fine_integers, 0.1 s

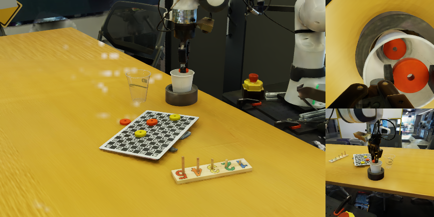R 436 -149 126, 0 3 -100, 52 85 3, 37. Camera 1057 1198 614, -34 -85 -40, -93 37 0
43594,-14914,12644,-8500,-30203,-450,3701

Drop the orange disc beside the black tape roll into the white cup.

43802,-15520,12850,-8355,-30212,-62,45
